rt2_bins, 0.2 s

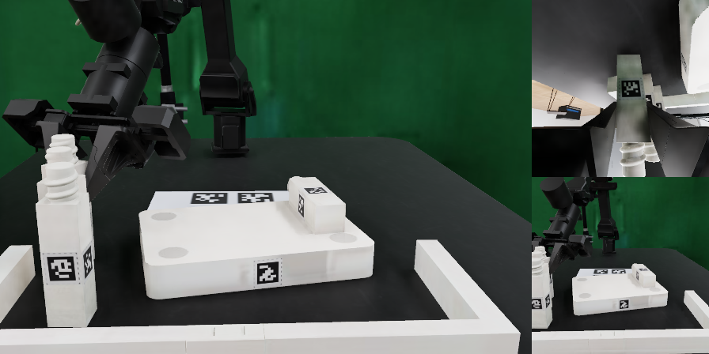R 461 -183 71, 64 -29 -71, 42 91 0, 26. Camera 1009 -67 230, -96 13 -26, 13 99 1

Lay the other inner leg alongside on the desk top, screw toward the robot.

0 128 128 128 128 128 128 200
